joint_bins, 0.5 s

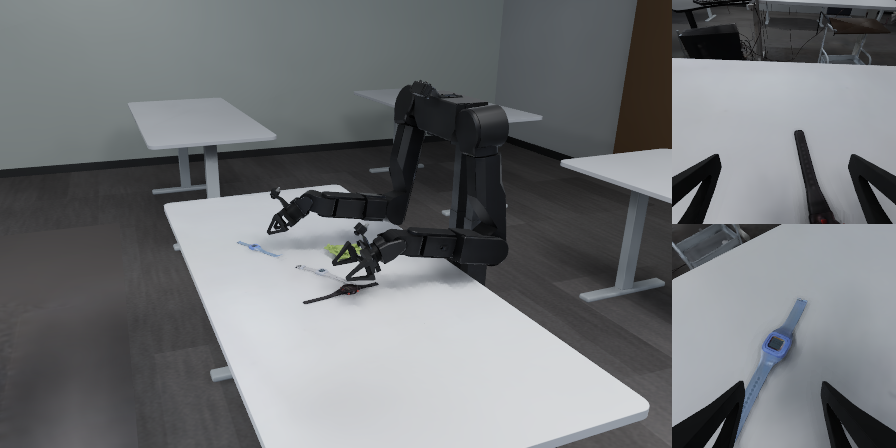R joints -19 -10 4 -82 13 -40 53, 521 -220 75, 64 -41 -66, -58 -81 -7, 60. L joints -5 -4 2 105 6 1 -32, 444 227 99, 93 0 -36, 1 -100 3, 99. Camera 1017 1669 801, -34 -88 -34, -93 36 0

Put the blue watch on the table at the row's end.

103 130 138 165 127 85 140 156 128 128 128 128 128 128 128 253
